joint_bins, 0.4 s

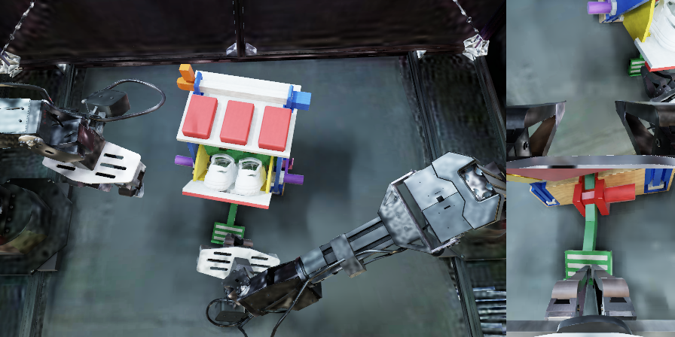R joints 20 39 -7 -45 65 -34, -45 32 23, 60 22 -77, -9 -94 -34, 0. L joints 3 -24 30 -1 73 -71, 6 202 209, 0 -19 -98, -29 -94 18, 52. Camera -231 -17 837, 39 0 -92, -3 -100 -1

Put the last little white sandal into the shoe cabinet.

128 128 128 128 128 129 0 127 73 180 131 109 134 217
